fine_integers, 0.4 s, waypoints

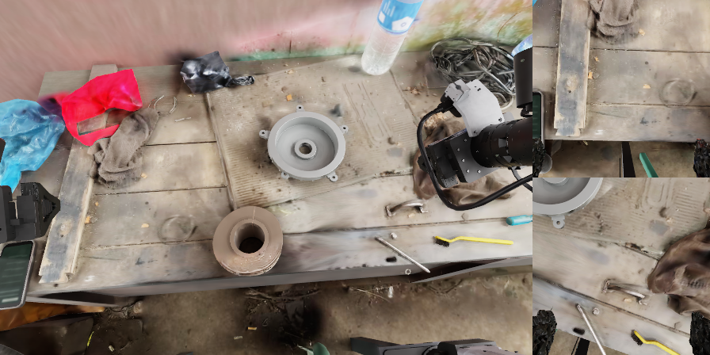R 334 -297 260, 41 7 -91, 35 -93 8, 84. L 274 352 296, 45 0 -90, 1 -100 0, 94. Camera 109 17 704, 42 -3 -91, -7 -100 0
33450,-29678,25994,30087,5813,6650,8371,27415,35177,29612,-30569,-79,-7191,9400

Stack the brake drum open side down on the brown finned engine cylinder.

37781,-22064,20562,27683,11961,5545,7528,27415,35177,29613,-30569,-79,-7191,9400
